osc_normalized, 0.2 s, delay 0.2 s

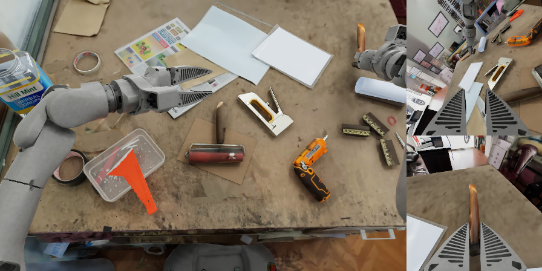R 792 -466 56, 68 -24 -70, -33 -94 0, 21. L 616 79 186, 41 -82 -41, -71 -1 -70, 44. Camera 218 128 762, 40 -5 -92, -6 -100 3

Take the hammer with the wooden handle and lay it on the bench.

[-0.002, -0.001, -0.055, 0.000, 0.000, 0.000, 1.00, 0.000, 0.000, 0.000, 0.000, 0.000, 0.000, 0.24]
